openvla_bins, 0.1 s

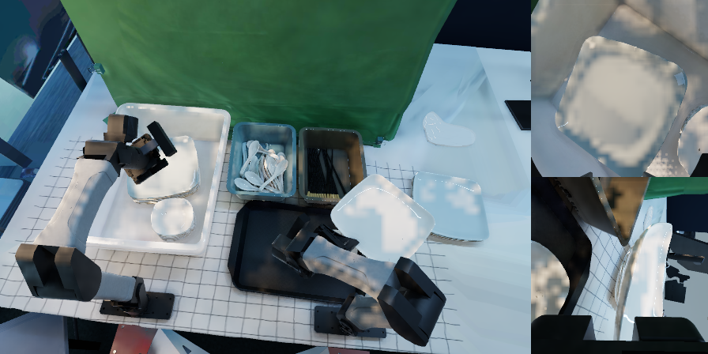R 246 185 846, 67 -32 67, 32 -70 -64, 5. L -361 -23 888, 6 0 100, 55 83 -3, 50. Camera 966, 3 -51 -86

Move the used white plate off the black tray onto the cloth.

133 131 129 128 131 135 0 127 129 130 125 127 138 143
